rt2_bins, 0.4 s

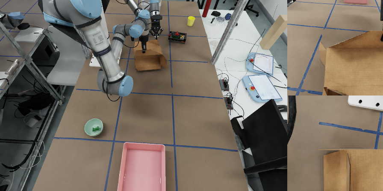R 350 -113 186, -2 4 -100, -15 99 4, 4. L 452 61 181, 12 -70 -71, -99 -16 0, 0. Camera 413 -1115 1010, -4 57 -82, 100 6 0

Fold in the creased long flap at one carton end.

0 128 128 128 128 128 128 255 126 123 128 128 128 128 255
